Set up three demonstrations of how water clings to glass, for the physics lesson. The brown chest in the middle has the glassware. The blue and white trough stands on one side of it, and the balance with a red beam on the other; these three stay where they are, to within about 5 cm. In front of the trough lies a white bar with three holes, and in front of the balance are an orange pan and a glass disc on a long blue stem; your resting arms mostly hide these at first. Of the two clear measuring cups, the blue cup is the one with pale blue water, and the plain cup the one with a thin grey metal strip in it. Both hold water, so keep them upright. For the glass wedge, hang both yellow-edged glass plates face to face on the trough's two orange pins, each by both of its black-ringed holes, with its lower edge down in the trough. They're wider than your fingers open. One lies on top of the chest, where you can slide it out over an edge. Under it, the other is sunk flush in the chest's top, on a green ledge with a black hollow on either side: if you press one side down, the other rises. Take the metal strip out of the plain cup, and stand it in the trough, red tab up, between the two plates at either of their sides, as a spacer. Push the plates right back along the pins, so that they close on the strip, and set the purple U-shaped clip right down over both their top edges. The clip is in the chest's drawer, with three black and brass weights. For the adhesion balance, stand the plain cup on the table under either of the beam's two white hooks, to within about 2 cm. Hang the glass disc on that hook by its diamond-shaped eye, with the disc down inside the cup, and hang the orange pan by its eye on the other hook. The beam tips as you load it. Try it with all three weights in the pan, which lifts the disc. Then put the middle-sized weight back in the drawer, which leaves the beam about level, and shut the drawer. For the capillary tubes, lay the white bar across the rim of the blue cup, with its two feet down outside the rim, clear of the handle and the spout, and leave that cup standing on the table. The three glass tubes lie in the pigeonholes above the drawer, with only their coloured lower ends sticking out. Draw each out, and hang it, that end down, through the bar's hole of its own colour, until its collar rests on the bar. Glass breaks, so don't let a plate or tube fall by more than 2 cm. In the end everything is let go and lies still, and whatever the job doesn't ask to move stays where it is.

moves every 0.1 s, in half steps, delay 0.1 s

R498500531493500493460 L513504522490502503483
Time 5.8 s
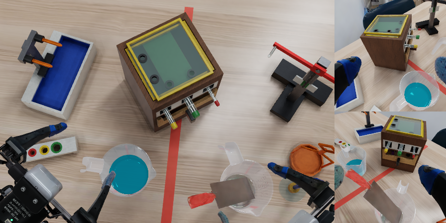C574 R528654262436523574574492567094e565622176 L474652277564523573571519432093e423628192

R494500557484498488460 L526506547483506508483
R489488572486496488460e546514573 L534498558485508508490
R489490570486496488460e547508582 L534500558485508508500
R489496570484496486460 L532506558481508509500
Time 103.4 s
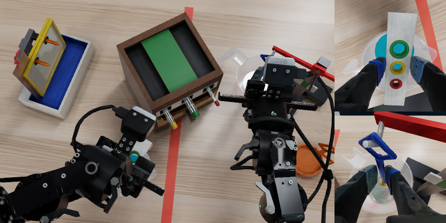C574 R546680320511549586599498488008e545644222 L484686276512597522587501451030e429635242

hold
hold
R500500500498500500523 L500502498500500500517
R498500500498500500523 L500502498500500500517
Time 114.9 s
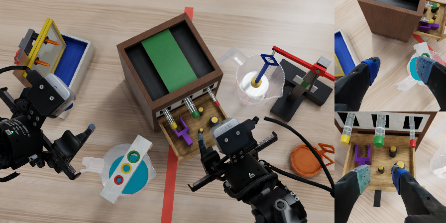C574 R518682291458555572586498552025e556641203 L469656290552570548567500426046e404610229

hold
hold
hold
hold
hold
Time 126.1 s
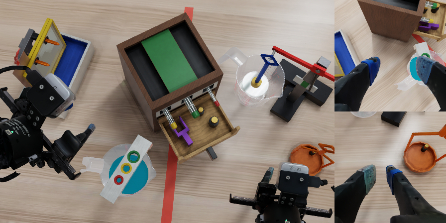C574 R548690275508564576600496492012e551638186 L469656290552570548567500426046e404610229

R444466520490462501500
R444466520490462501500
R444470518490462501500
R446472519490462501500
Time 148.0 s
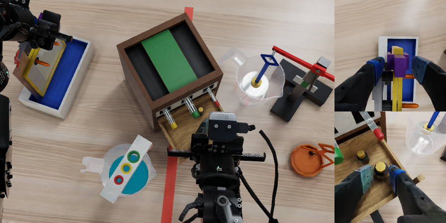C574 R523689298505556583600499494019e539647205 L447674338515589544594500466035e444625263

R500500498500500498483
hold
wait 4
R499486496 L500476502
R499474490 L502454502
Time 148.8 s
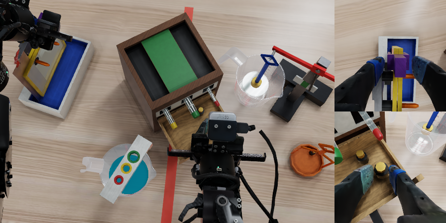C574 R523689297506557582600499494019e540646204 L447673338515589543594500466035e444625263

R497458476 L508434501
R499456462 L514424498506502499500
R514468456502504502490 L528434482508508497500
R530478456502510502490 L538448467508512497500
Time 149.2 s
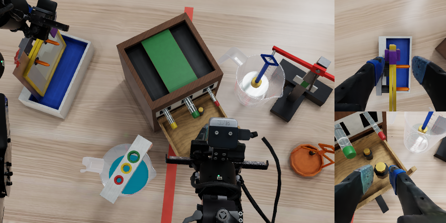C574 R523681291506556583600500493019e542645199 L449660336516588544593501463035e444626261

R541486456500512500490 L541458462508514499500
R550494465502516500490e488490453 L545460460512516496500e484528470
R559508470502520500490e478490457 L544464454511516494500e473526465
R559516470500520500490 L536472449510518499500
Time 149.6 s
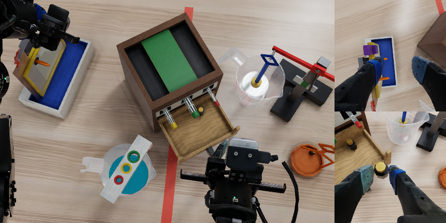C574 R533681283516556582598499482019e542643191 L458653328524585546589500454035e442632256

R560522478500518500490 L535480443512518496500
R562530482500520500490 L532488437513520494500
R560534482498520498490e483500492 L527494434513520494500
R560534482498518498490e483500494 L523496432513518490500e447514436
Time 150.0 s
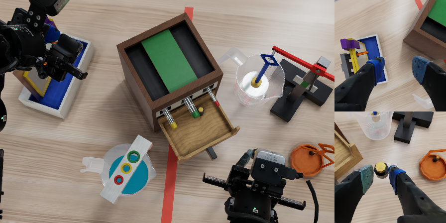C574 R545686280528555579595499468019e540642187 L466650314536579549580500441035e435637244

R560532482500520500490 L517500431515516490500e434504426
R562532482500520500490 L509508430513514494500
R560532480498518500490 L518510427513516488500
R562530480500516500490 L515508427514516486500
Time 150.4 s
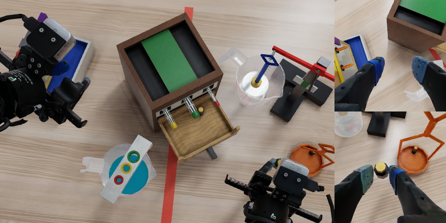C574 R555691276536556575590499457019e538643187 L469651302546572552575500433035e427638232

R560524482500516500490 L513510432513514488500e466492412
R539514489500510500490 L507506459507508493500e475488447
R531510508502506500490 L502502484
R534512516502506500490 L500496498
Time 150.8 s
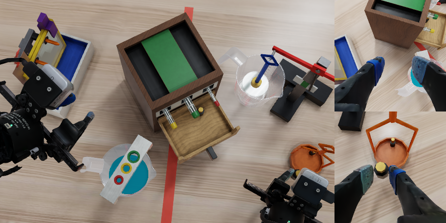C574 R563696274541557571587499450019e538643188 L470653293553567552570500429035e424638221

R538512515502508500490 L502496498
R530508510 L502496498
R520506513 L502496500
R516504516
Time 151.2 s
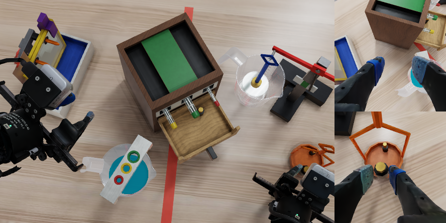C574 R568699276544557570585499447019e539644192 L470653293553567552570500429035e424638221

R515502518
R514502516
R514502516
R514500516
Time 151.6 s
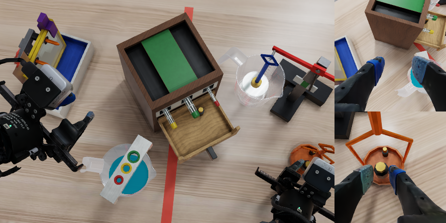C574 R569700279543557570585500448019e540645195 L470653293553567552570500429035e424638221

R514500512
R509498509e515500506
R507496505e514498502
R504496503
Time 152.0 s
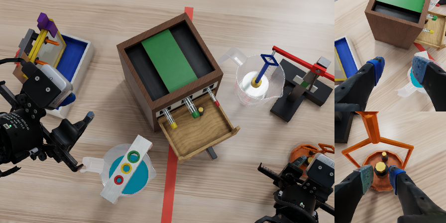C574 R570700280543556570585500447019e541645196 L470653293553567552570500429035e424638221

R504496501
R504496501
R504498501
hold
hold
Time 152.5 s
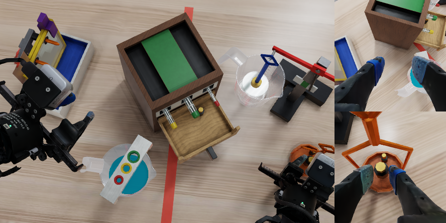C574 R571700280544556570585500447019e542645197 L470653293553567552570500429035e424638221

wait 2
R502506502
R503512504
R501514504
R499514504
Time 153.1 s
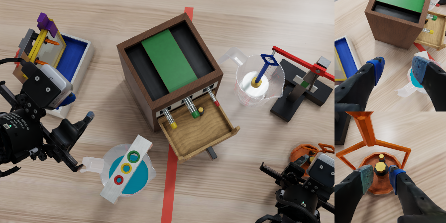C574 R572701281545555570585499447019e542645198 L470653293553567552570500429035e424638221

R499516504
R498514502
R496508501
R494502501
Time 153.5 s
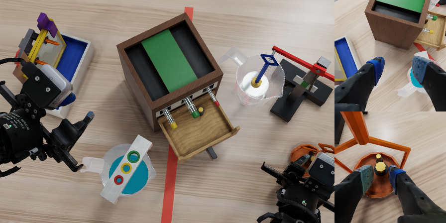C574 R573703281545555570585498447019e542646199 L470653293553567552570500429035e424638221

R494500503
R494502503
R494502503
R496502501
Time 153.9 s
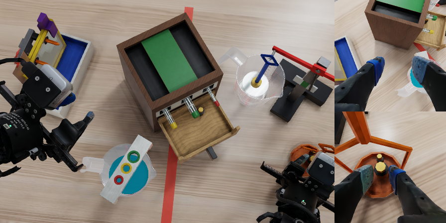C574 R572703282545556570585499447019e542646200 L470653293553567552570500429035e424638221

hold
R498500500500500500514
R498500500500500500507
hold
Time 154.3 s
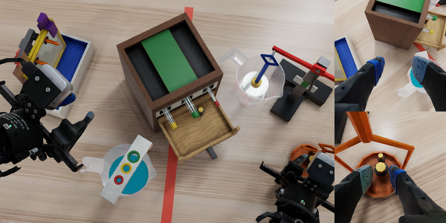C574 R572703282544556570585499447026e542646200 L470653293553567552570500429035e424638221

hold
hold
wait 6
R494488489
R489474477
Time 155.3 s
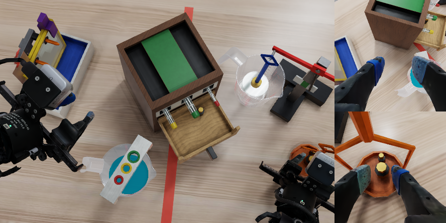C574 R571703282544555571585500447025e542645198 L470653293553567552570500429035e424638221

R474472459500498498500
R465476446500494498500
R472488457
R458478489500484498500
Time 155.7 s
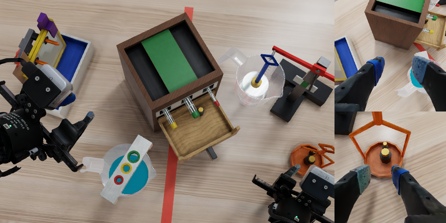C574 R566699273542556571586499449025e541643190 L470653293553567552570500429035e424638221

R439460512501472496500
R430454517501466496500
R435462513501468496500
R453474510502476498500
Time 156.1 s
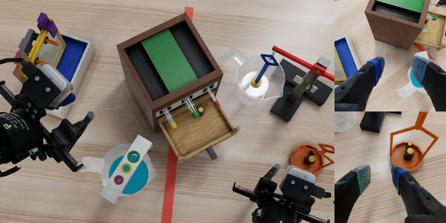C574 R552690277527553580595497469025e543641186 L470653293553567552570500429035e424638221

R451474511500476498500
R445470511499470496500
R451472511502474498500
R451476511502476498500
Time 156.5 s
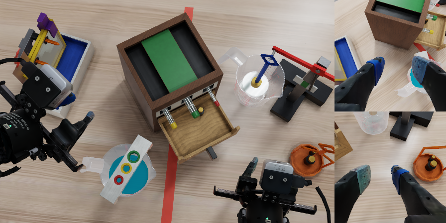C574 R543685279516553584599496484025e545640185 L470653293553567552570500429035e424638221

R441476514501472496500
R452478515502476498500
R455480522502474498500
R445484528501470496500
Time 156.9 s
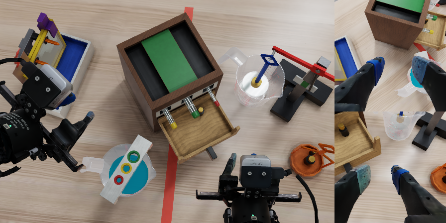C574 R533682281501553585600495501025e547641187 L470653293553567552570500429035e424638221

R457486524504478497500
R461496527502480498500
R460506532501476496500
R464506531501478496500
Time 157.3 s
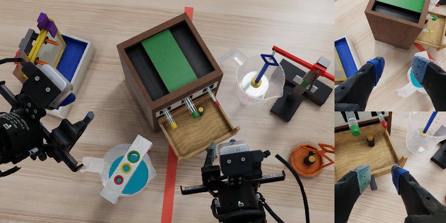C574 R523680287487551585598493519025e548642193 L470653293553567552570500429035e424638221

R479514527500488498500
R489516526
R493516521500498498500
R494510513
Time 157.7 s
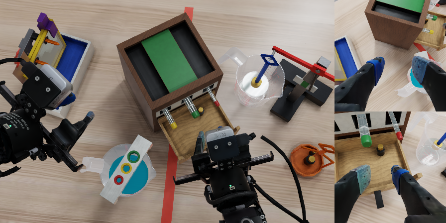C574 R520683292483551584597492524025e547644199 L470653293553567552570500429035e424638221

R495508511
R498510512
R500510512
R500510512
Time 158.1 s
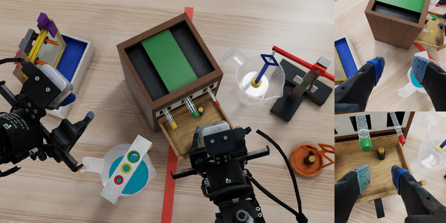C574 R519684294483551584597492524025e546645201 L470653293553567552570500429035e424638221

R498510512
R497508510
R499504504
hold
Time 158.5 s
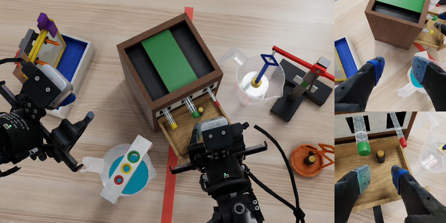C574 R519686296483551584597492524025e546645203 L470653293553567552570500429035e424638221

hold
hold
R497508508
R494512517
R494510515
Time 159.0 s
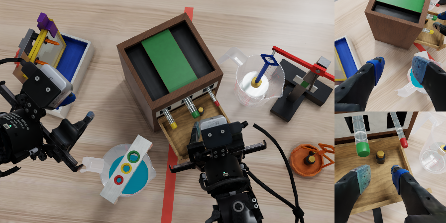C574 R518687298483551584597492524025e545646205 L470653293553567552570500429035e424638221

R496508513
R498508512
R496506515
R497504508
